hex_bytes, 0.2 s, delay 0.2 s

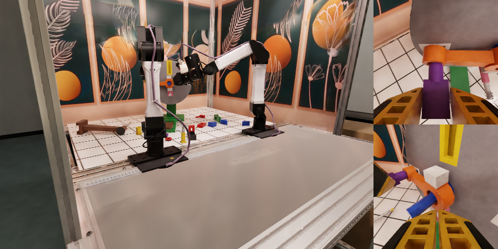R -67 74 1192, -68 26 69, 71 -1 70, 0. L -198 75 1178, -1 74 67, 100 1 1, 30. Camera 328, 0 26 96, 100 0 0

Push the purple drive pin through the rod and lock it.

80E7F781A800800800FFF800800800800800800CB1
